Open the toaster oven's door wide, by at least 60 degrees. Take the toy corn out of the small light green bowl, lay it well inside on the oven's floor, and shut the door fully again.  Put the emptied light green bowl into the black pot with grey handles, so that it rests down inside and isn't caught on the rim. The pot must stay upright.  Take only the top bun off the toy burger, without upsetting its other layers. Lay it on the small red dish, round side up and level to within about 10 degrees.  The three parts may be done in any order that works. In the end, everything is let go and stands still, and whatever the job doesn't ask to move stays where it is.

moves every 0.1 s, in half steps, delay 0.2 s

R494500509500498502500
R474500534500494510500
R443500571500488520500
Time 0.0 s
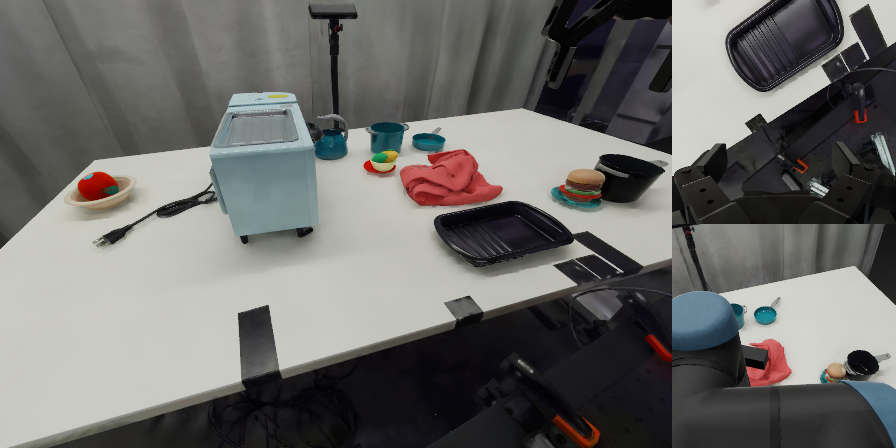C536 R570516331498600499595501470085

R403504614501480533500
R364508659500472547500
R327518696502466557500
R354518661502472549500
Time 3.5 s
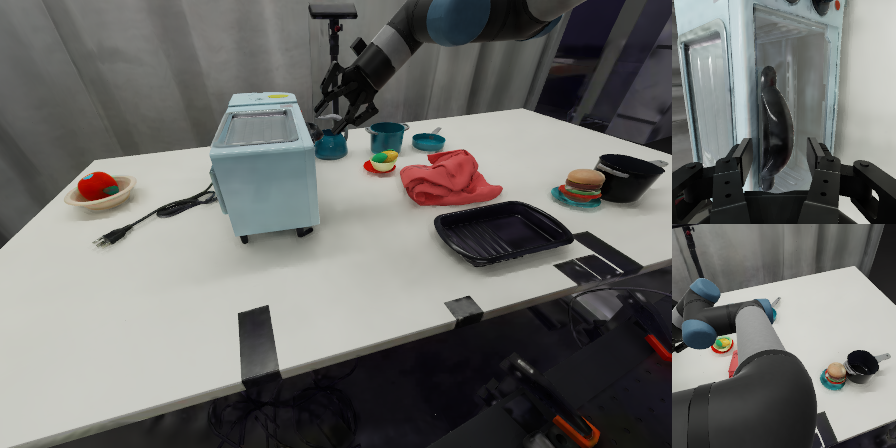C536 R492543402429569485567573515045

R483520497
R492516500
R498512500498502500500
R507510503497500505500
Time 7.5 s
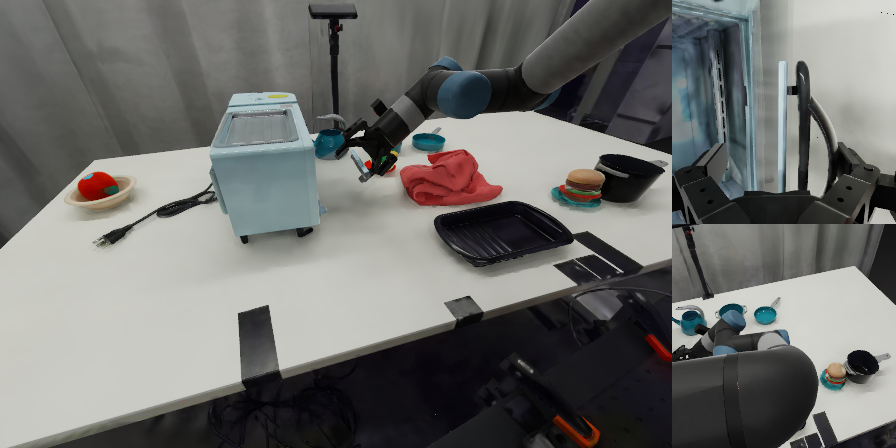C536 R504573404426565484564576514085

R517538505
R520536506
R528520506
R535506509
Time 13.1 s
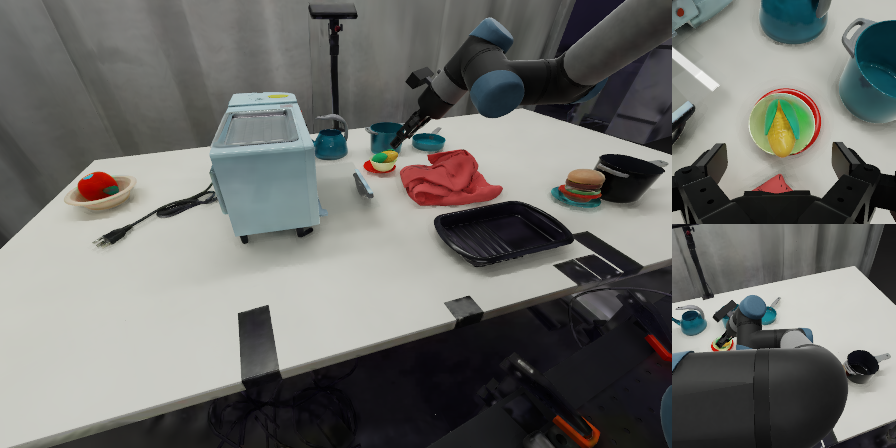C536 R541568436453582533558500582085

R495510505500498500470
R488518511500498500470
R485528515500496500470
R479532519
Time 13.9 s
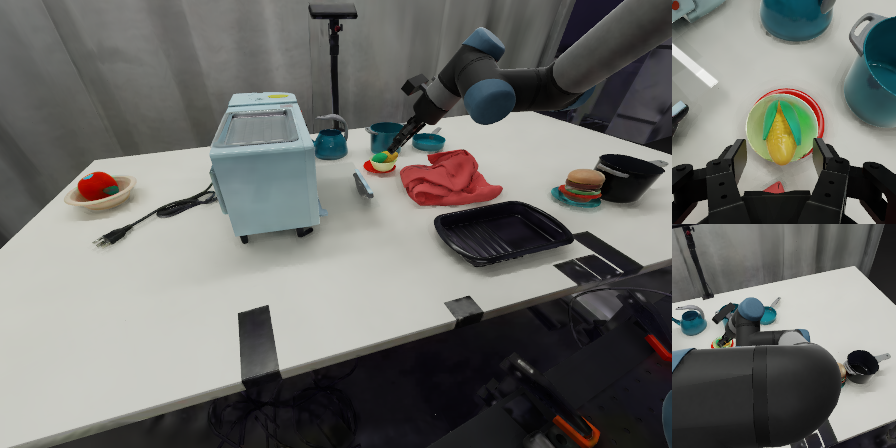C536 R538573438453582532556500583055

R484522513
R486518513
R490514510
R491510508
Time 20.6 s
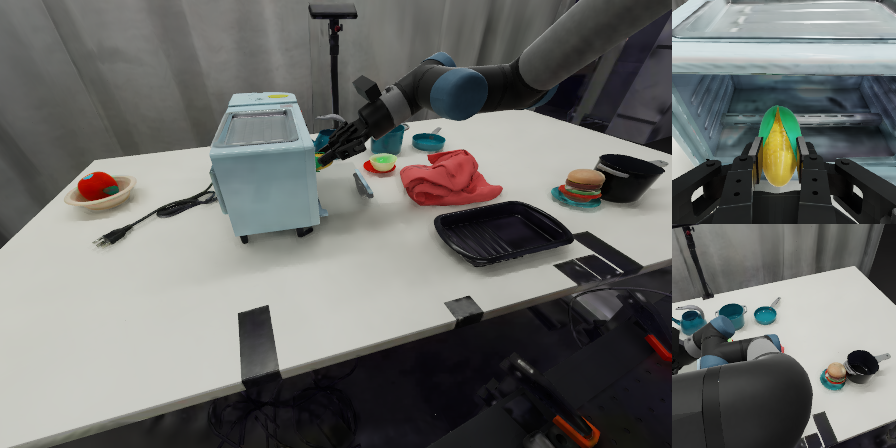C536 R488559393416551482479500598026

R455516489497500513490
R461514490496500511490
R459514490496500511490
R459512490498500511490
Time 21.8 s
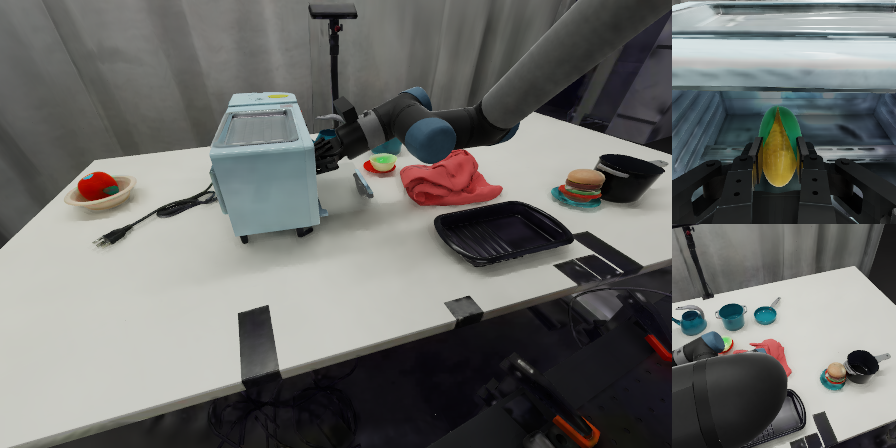C536 R473564390409537481479500598026

R453512489497500507490
R453512489497500507490
R453514489497500507490
R459512490499500506490
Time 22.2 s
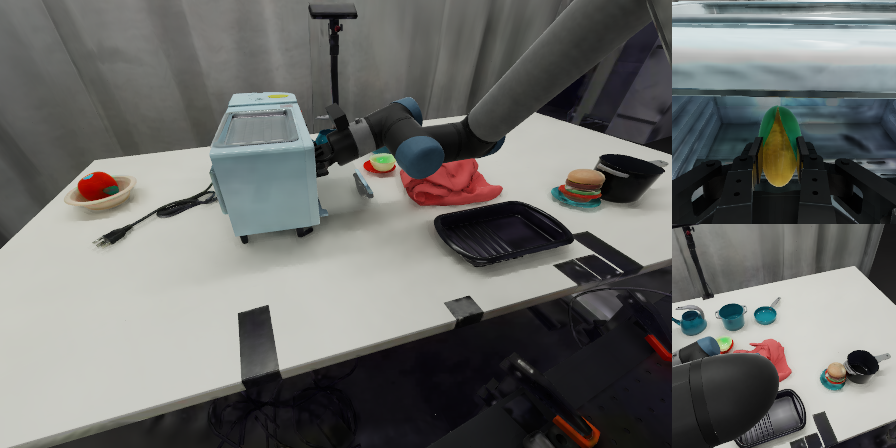C536 R468566389408534481479500598026

R459512490
R459512490
R466510493
R470508494
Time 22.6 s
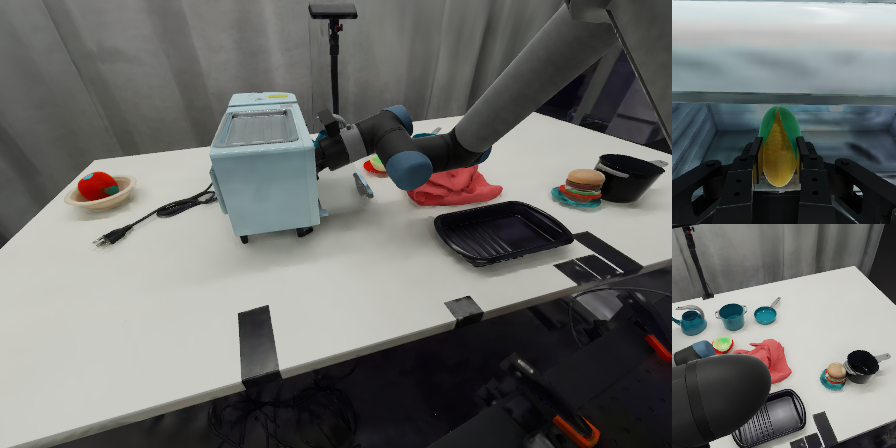C536 R462568388407531480479500598026

R474506495
R483504497498500500525
R487504499500500500525
R494502499500500498525
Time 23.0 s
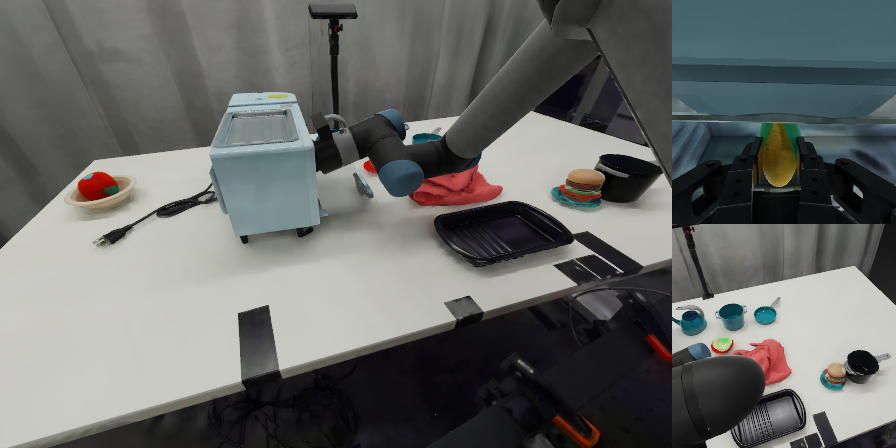C536 R459569387407531480479500598026

R496502499500500498525
R498500498500500498518
hold
hold
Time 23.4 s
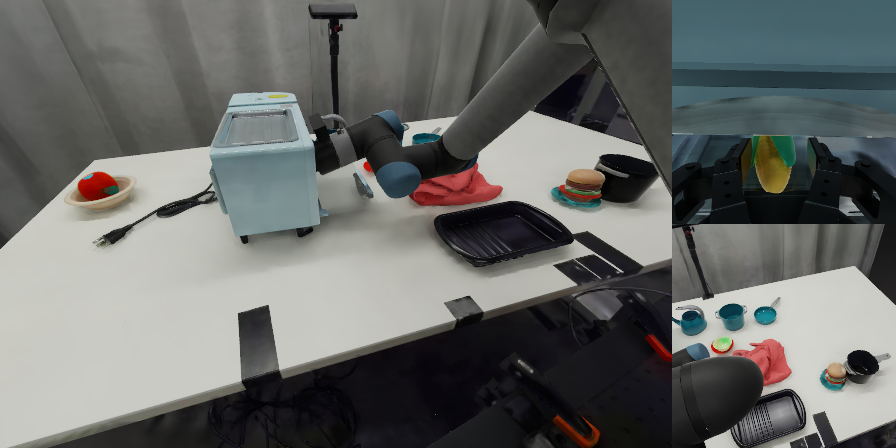C536 R458569387407531480479500598048

hold
hold
R500496502
R500496502
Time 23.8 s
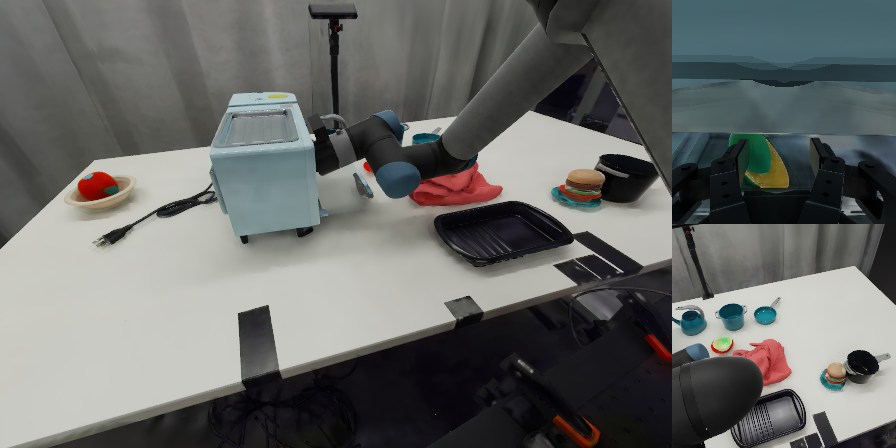C536 R457570386407532480479500598050

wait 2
R511494504
R524492505
R534490507
R542488507
R545488509
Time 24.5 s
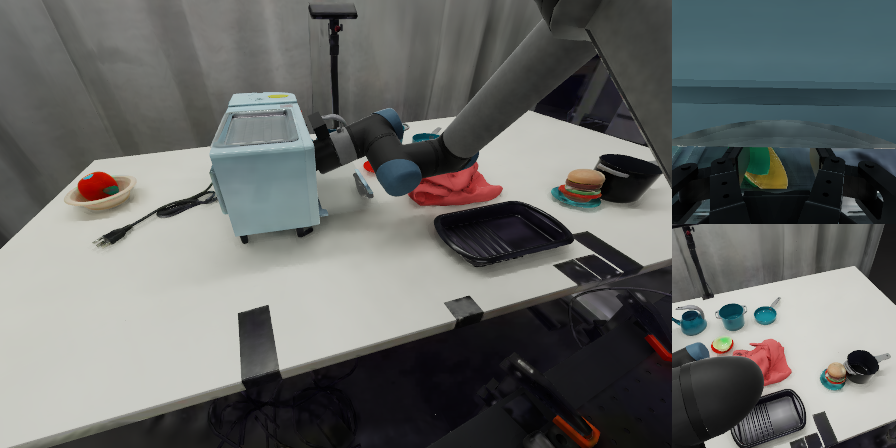C536 R458568387407532480479500598050

R547486509
R545488509
R572468513501500494500
R598448520503500485500
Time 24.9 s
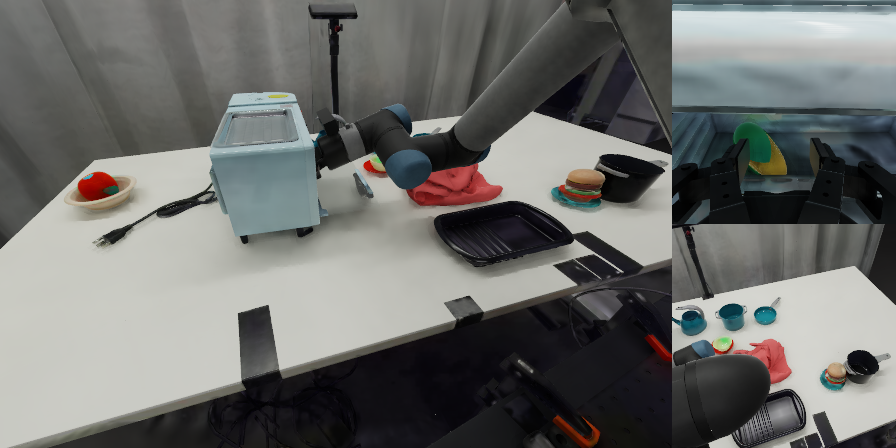C536 R463567388407532480479500598050

R619424524505500476460
R634406525506500470460
R608424518505500474460
R575446509504500481490
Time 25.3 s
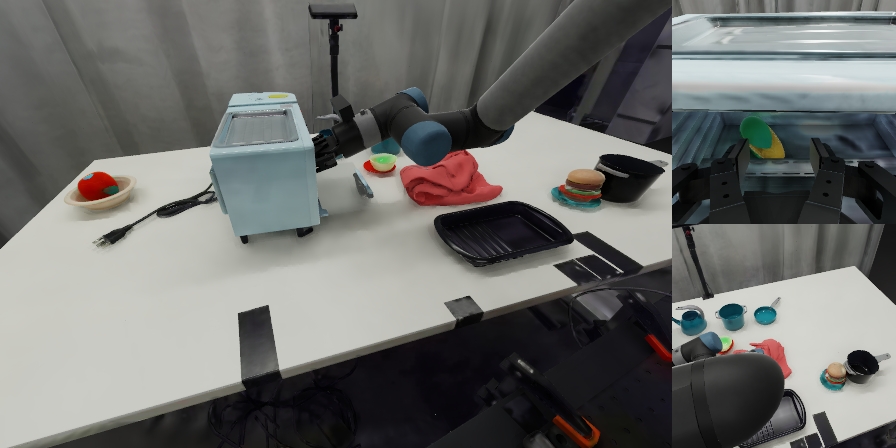C536 R473561391409537481479500598050

R546470503502500489464
R525488501501500494478
R512496499500500498490
R508502500500500500490
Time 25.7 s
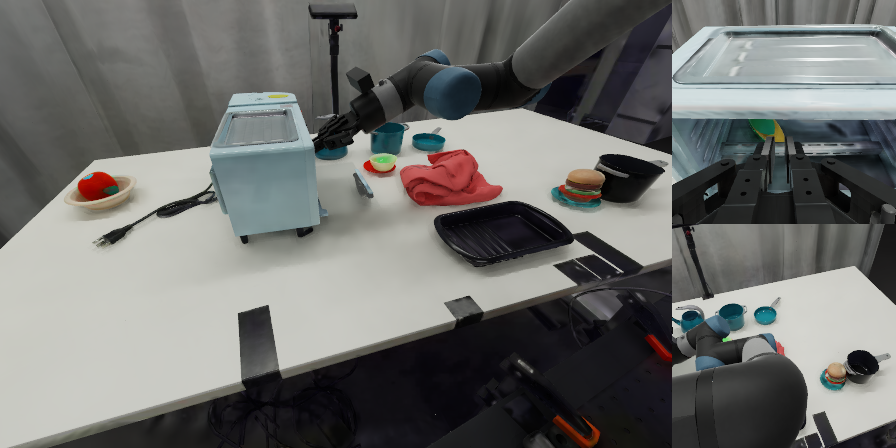C536 R483553392413545481479500598010

R504502499
hold
hold
hold
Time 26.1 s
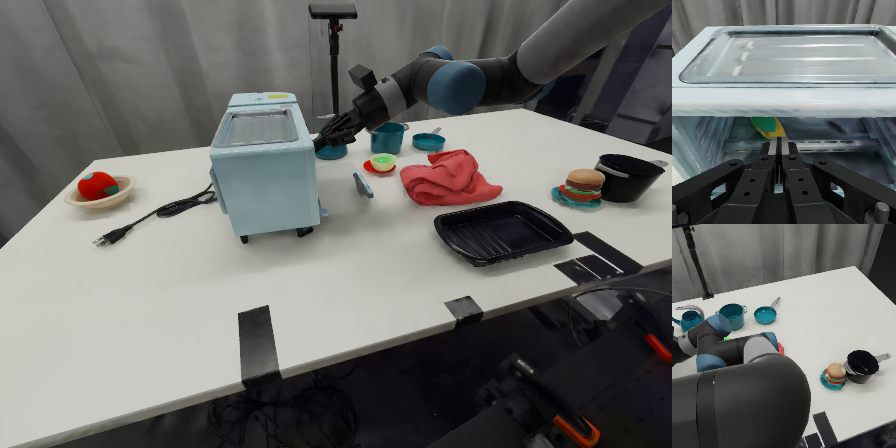C536 R485552392413545481479500598001

hold
hold
R519514504502502498499
R577546508502502491499
R652586505505504485499
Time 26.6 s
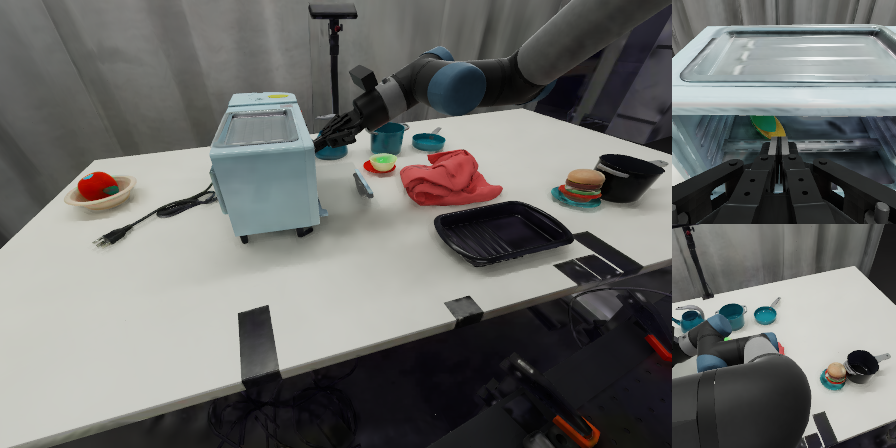C536 R485553392413545482479500598001

R723622492506502478499
R694604488504502481499
R715610465502500481499
R704602449501498484499
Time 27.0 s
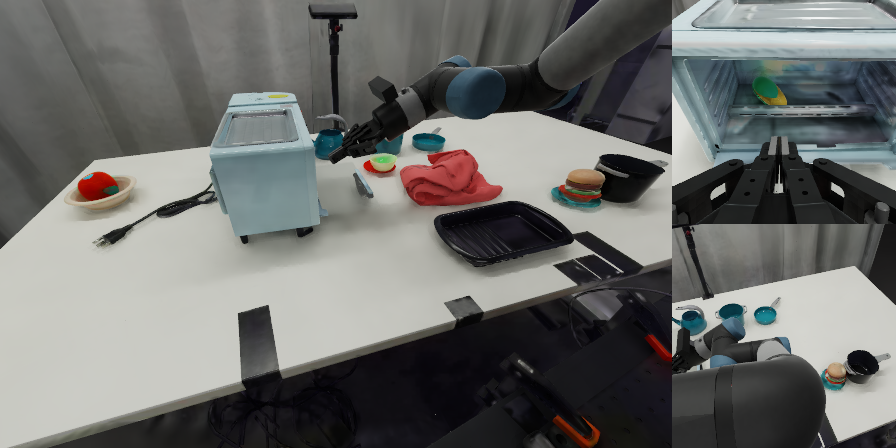C536 R499561393415550484481499598001

R676586445501496485499
R627560455500496490499
R579536467499498494499
R543518481
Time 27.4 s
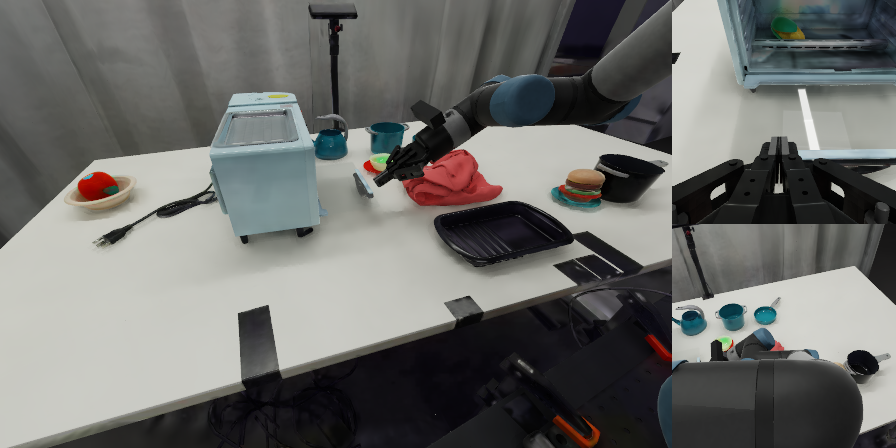C536 R523573389419556484480500598001

R520508490
R511504496
R505502497
hold
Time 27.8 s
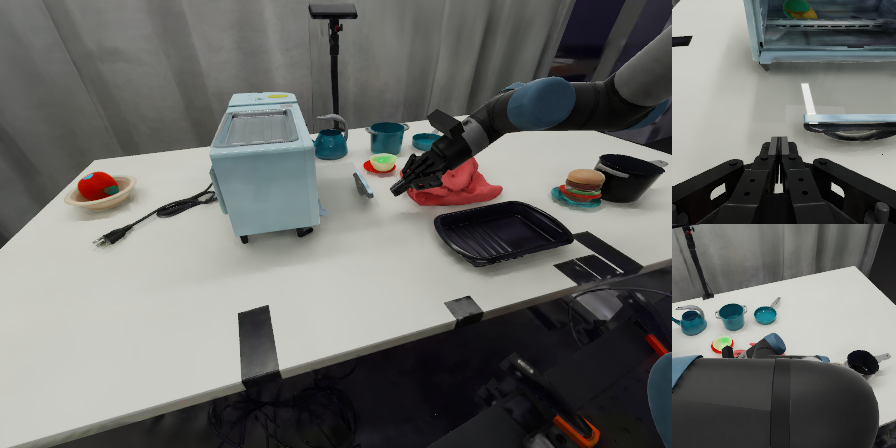C536 R530577386420557483480500598001

hold
hold
hold
hold
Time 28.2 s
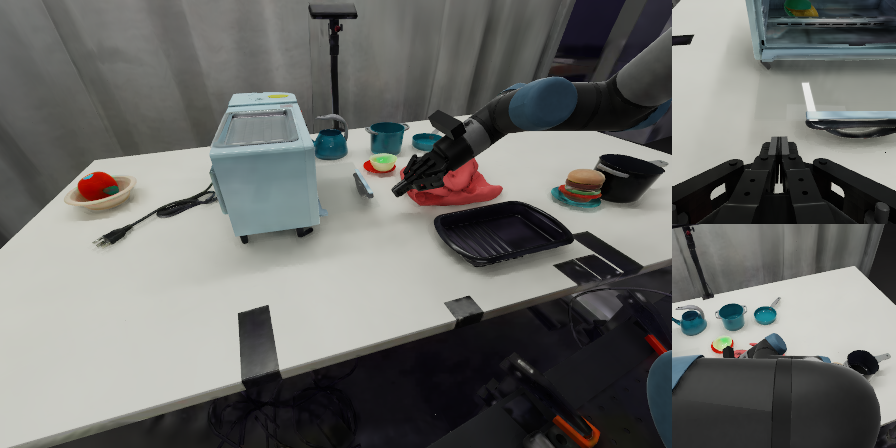C536 R531577385420557483480501598001

R492508500
R483518497
R477526497
R470534494
R468540492
R472534494
R470532492
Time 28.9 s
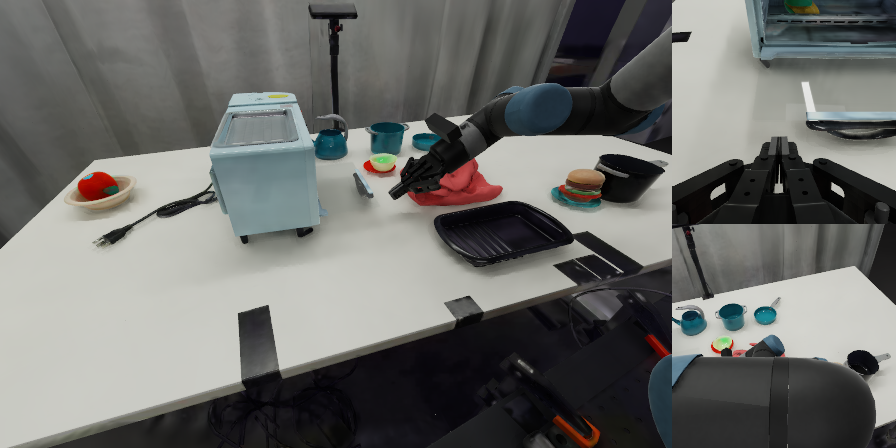C536 R529579385420558483480500598001

R466530493
R461530492
R459530490
R459528490
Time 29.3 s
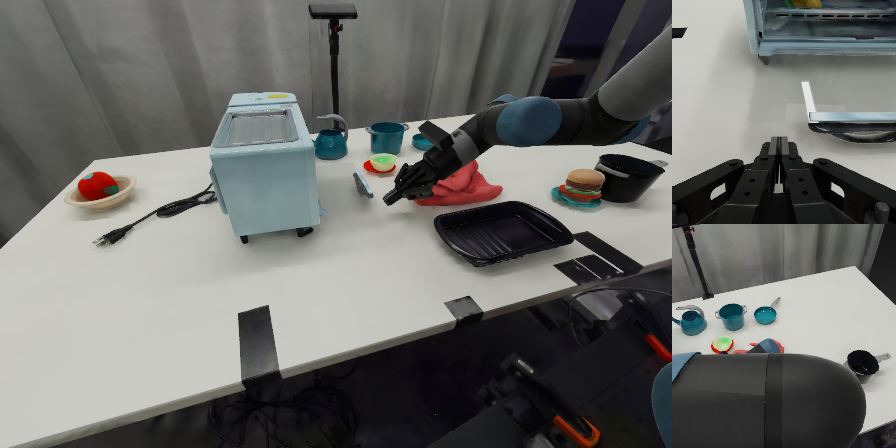C536 R526582385420558483479500598001

R467510491
R476492493
R482462494
R485438495
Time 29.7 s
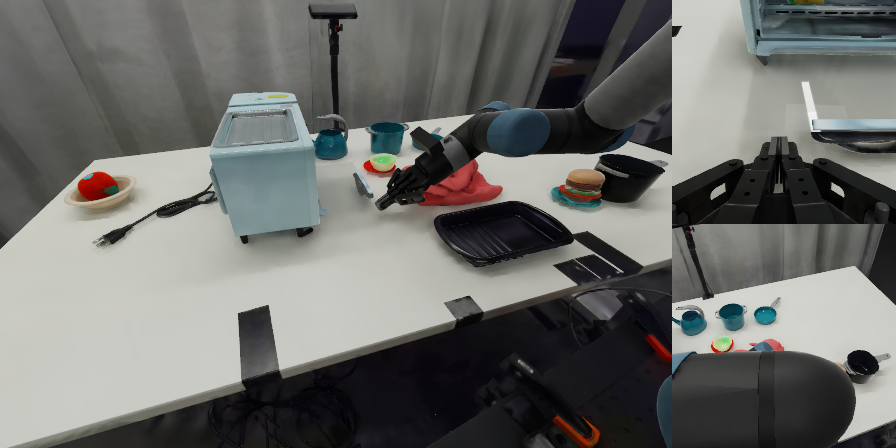C536 R522585384420558483479500598001

R480420494
R474408495
R466404493
R460402492
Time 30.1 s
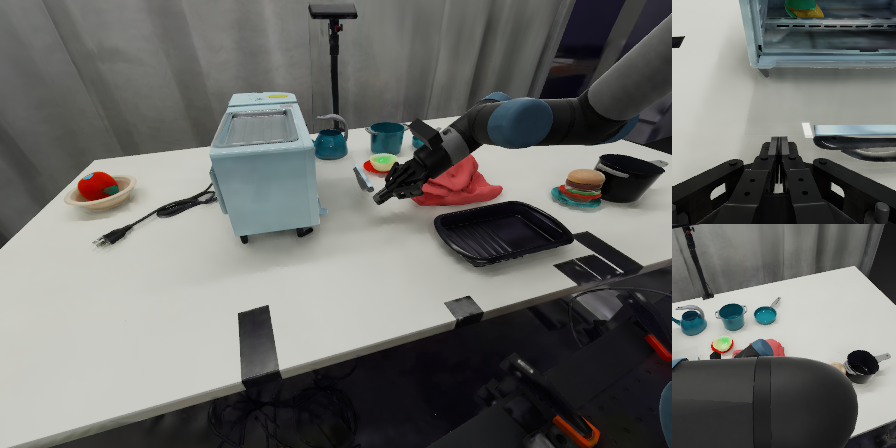C536 R520579383420558483480500598001

R453408491
R447414491
R443420490
R438426488
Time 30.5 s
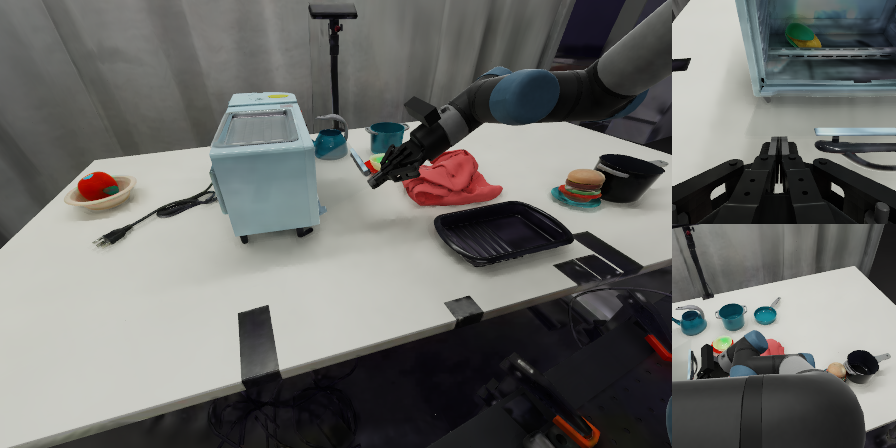C536 R516568382420558483480500598001

R432432488
R428436487
R432446488
R438456488
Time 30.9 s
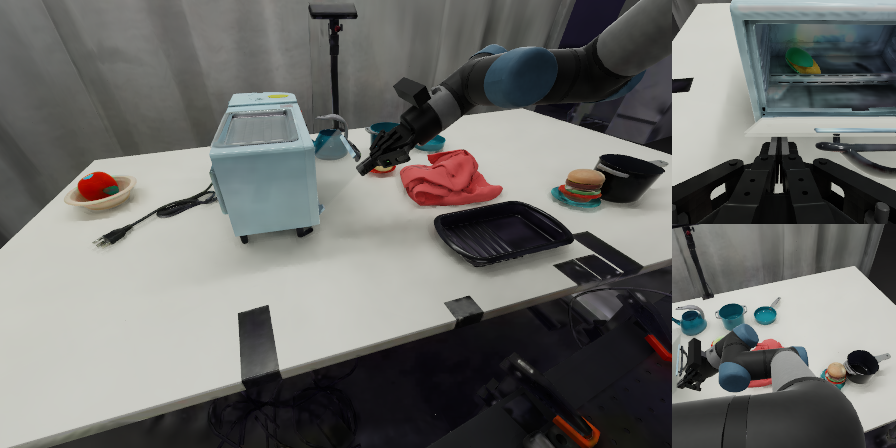C536 R510560381420558483480500598001

R447466491
R453472491
R462478494
R466482495
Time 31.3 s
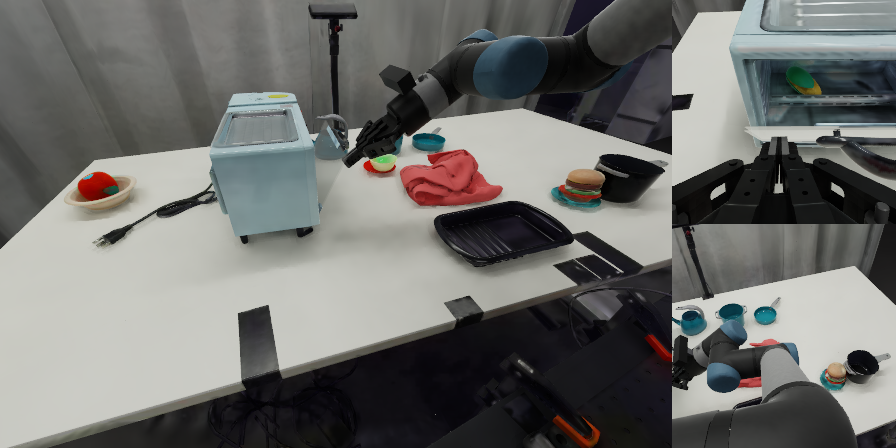C536 R503555379420558483480501598001

R469486496
R471486496
R471488496
R472490496
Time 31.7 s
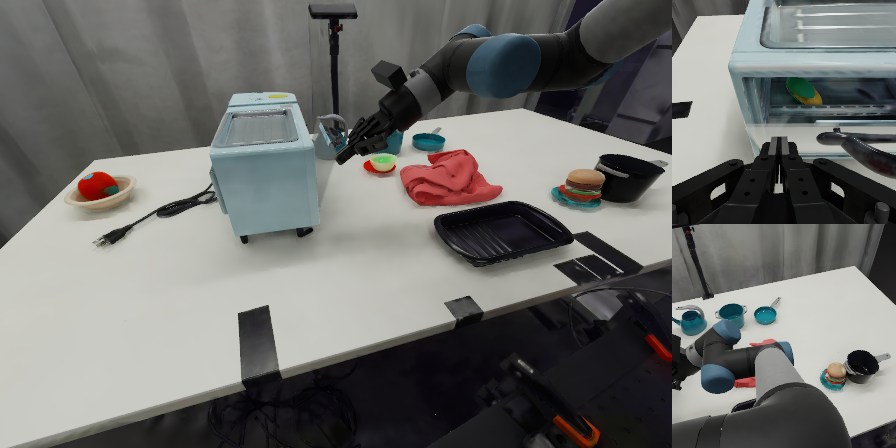C536 R499553378420558483480501598001

R475490497
R475492497
R477494499
R481494498
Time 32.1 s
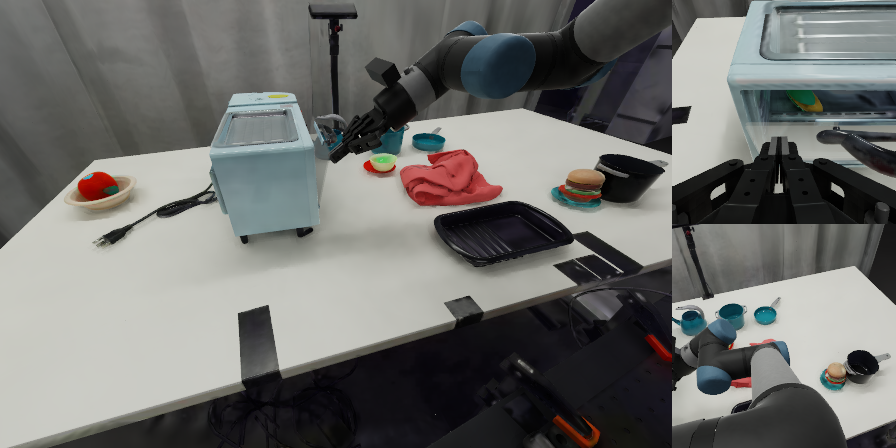C536 R496552378420558483480500598001

R483496497
R484498499
R484500499
R485500499
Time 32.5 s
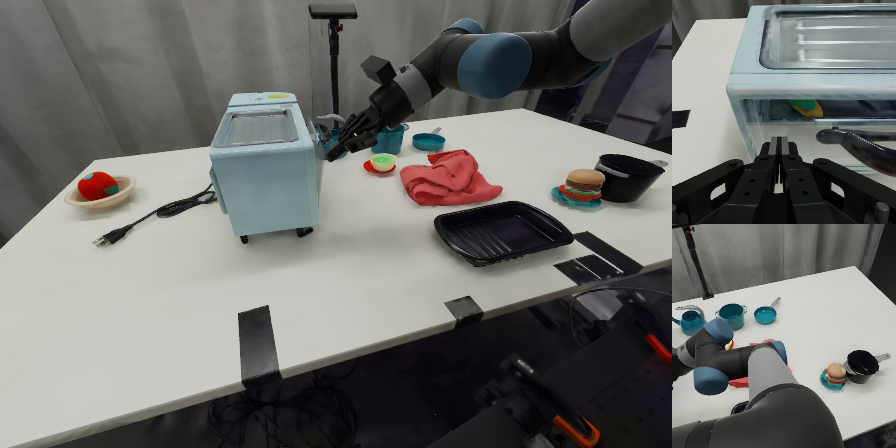C536 R494551378420558483480500598001

R485500499
R487500499
R487500499
R487502499
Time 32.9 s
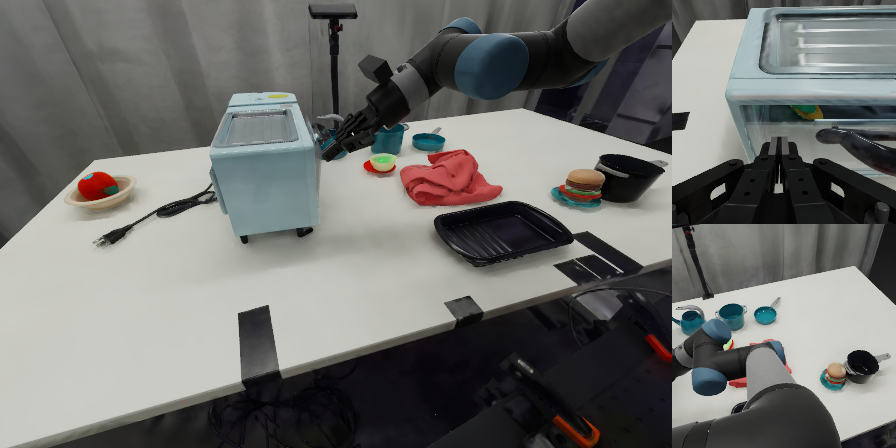C536 R493550377420558483480500598001

R487502499
R485502499
R485502499
R485502499
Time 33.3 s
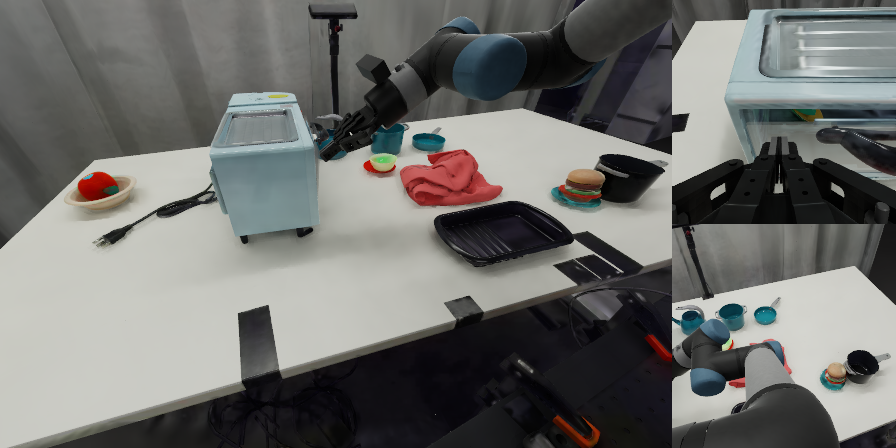C536 R492550377420558483480500598001

R487502499
R488502501
R490502500
R492502500
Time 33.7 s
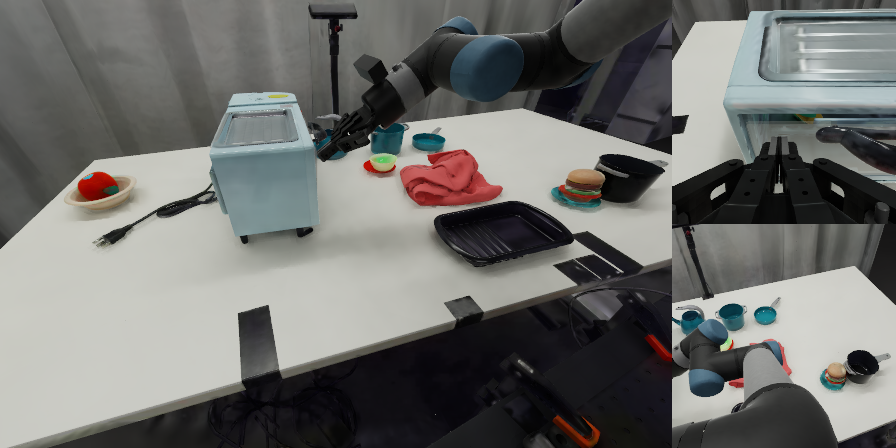C536 R491550377420558483480500598001

R494502501
R494502501
R496502501
hold
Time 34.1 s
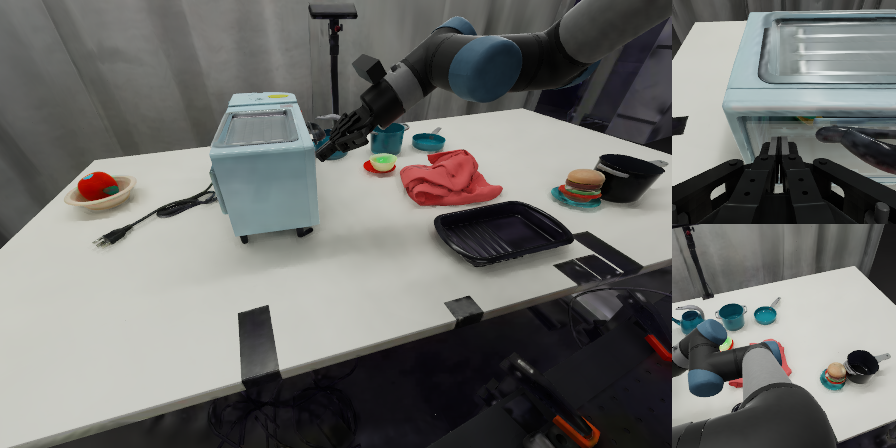C536 R490550377420558483480500598001

hold
hold
R500500500
R498500498
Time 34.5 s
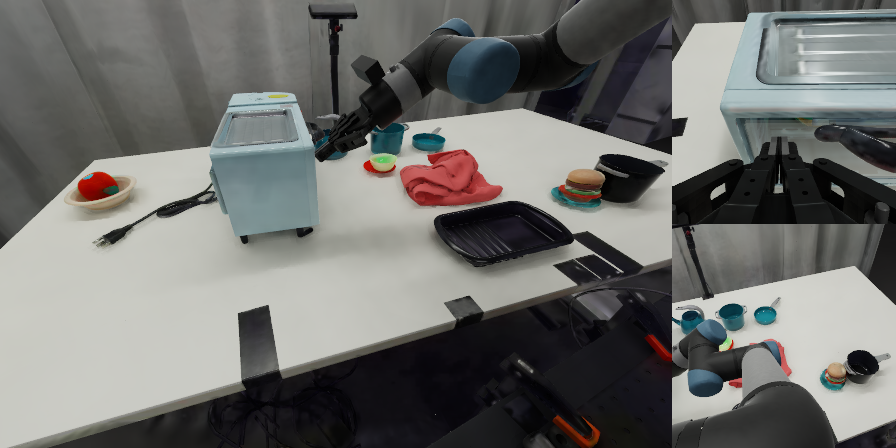C536 R490550377420557483480501598001

hold
hold
R498500498
R498500498
R496500499
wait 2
R500500500
hold
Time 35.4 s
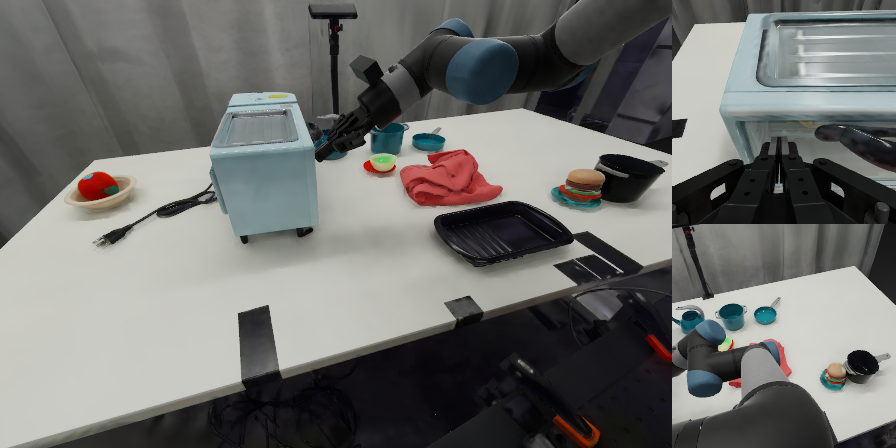C536 R489550377420557483480501598001

R502500500
R504500499
R506498499
R508498498
R508498498
R521486502
R532474506
R564450511500500500540
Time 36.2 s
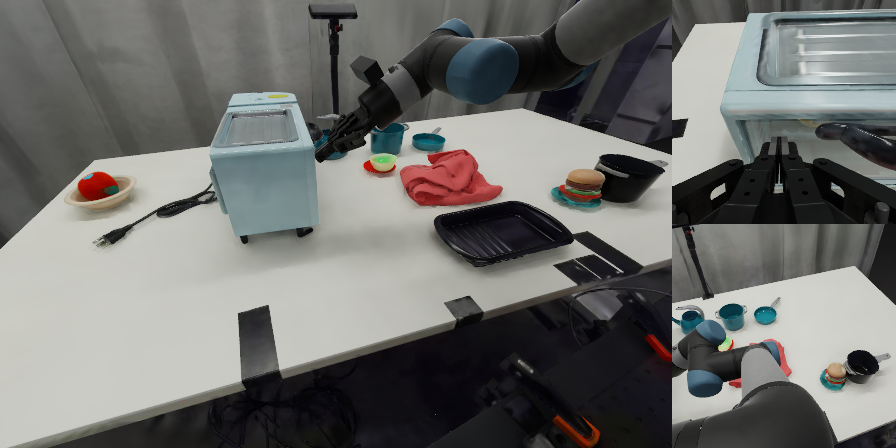C536 R489550377420557483480501598001

R590428518502500500540
R592422519502500500540
R588422518502500500540
R562442514502500500540
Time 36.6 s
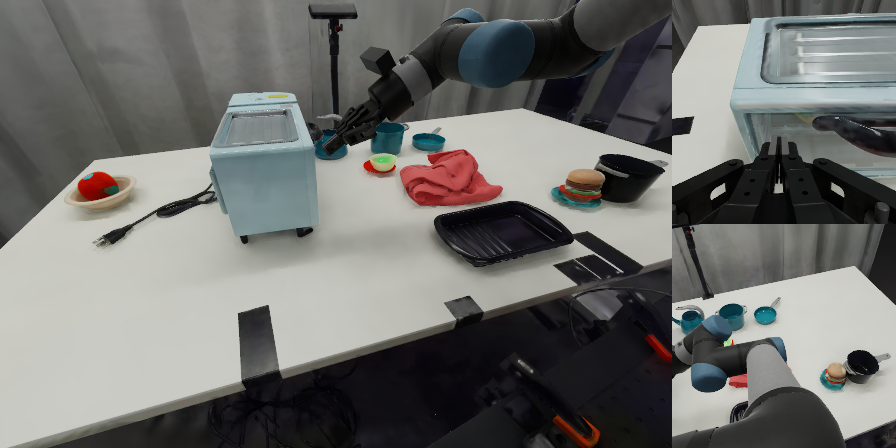C536 R495546378420557483480502598008

R540460508502500500540
R526476505502500500540
R515486503502500502540
R509490502502500502531
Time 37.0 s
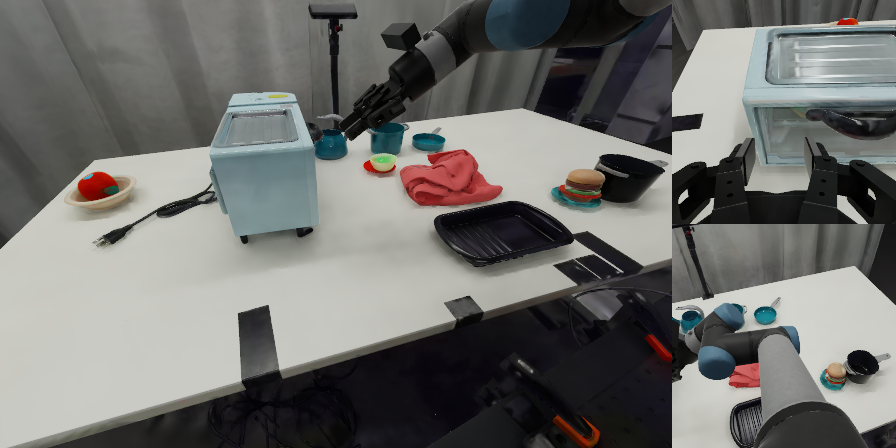C536 R503539379420557483480502598047

R506492501502500502518
R504494501502500500505
R502496500
hold
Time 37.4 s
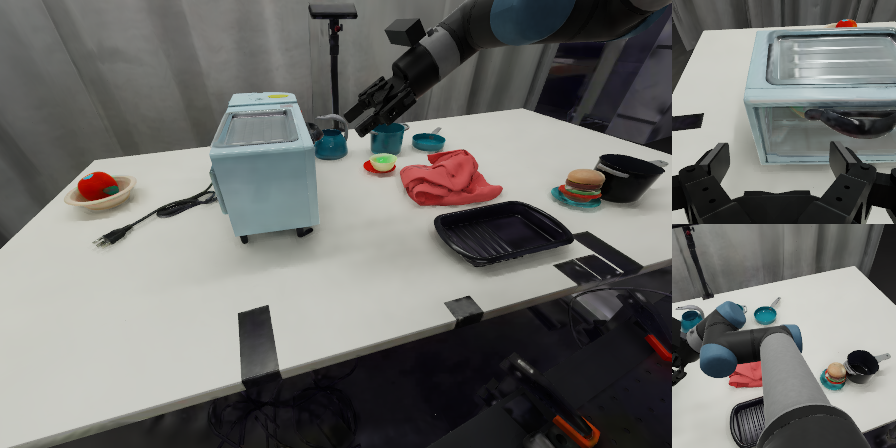C536 R504538380420557483480501598083

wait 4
R501504504
R505508515493504495500
R511514534486510491500
R519522559478516484500
R528532586470524476500
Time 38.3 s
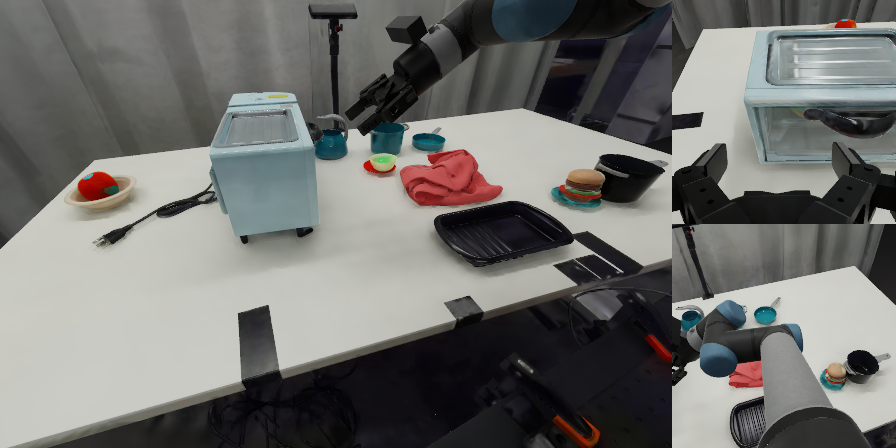C536 R505538380420558484480501598085

R539542608463532469500
R550550629455540462500
R559560645450546457500
R567568655447554454500
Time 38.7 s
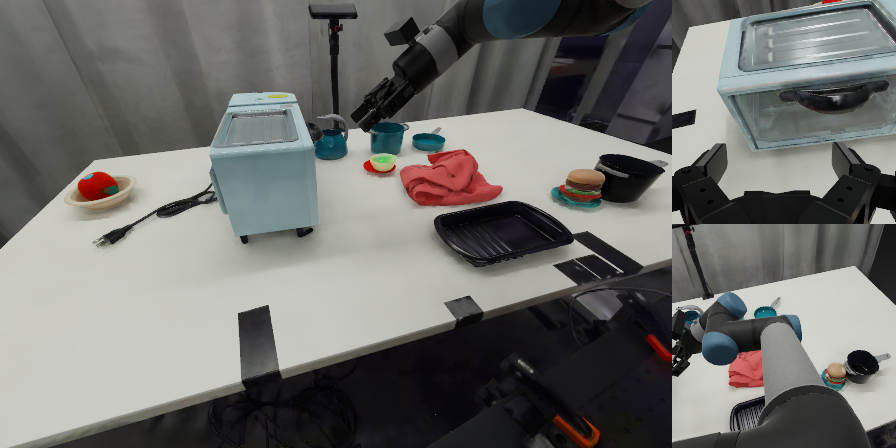C536 R508540389424563484490513599085

R577574664445560452500
R586580666445564450500
R592584667446568448500
R597588661448570448500
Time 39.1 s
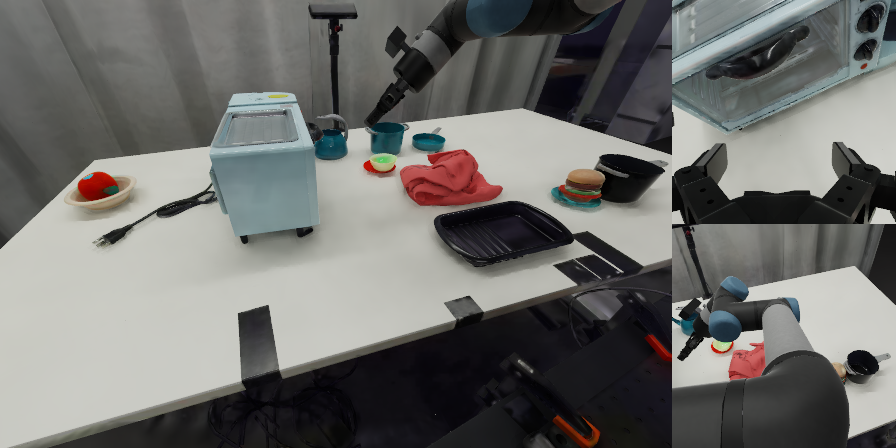C536 R515548407433573484514533593085

R600588655452572447500
R600588645457570450500
R597586633461568453500
R592580618466564456500
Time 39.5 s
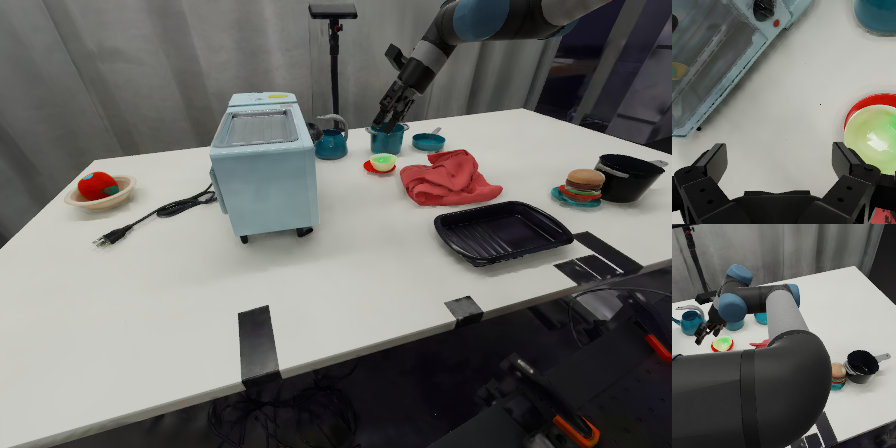C536 R526557426446583485547544576085

R587574602469560461500
R575564584475552467500
R563554566480544472500
R547542547486532481500
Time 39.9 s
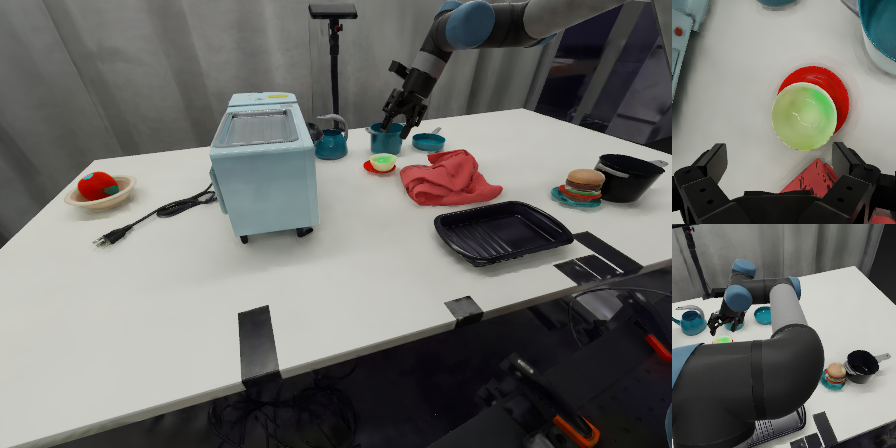C536 R537566441459590485573542554085

R531530530491520488500
R518520517494512493500
R510514508497506496500
R505510505
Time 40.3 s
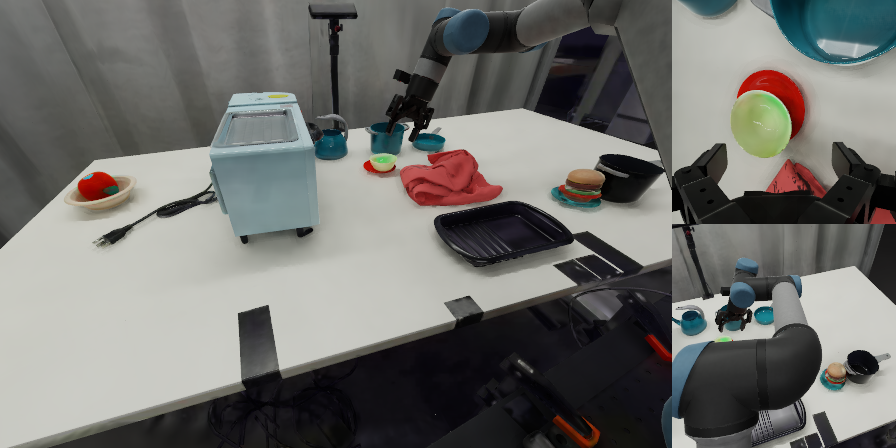C536 R543571447465592485583538540085

R504508501
R502508502
R502508502
R502506502
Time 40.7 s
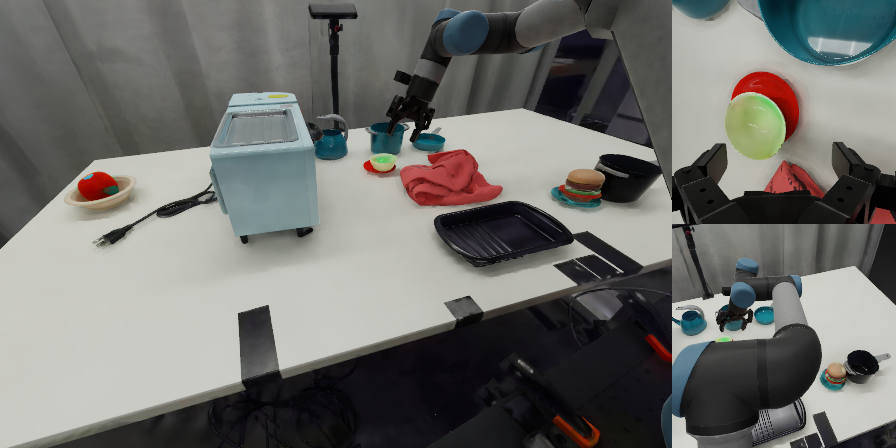C536 R544571448466593485584537539085

hold
hold
hold
hold
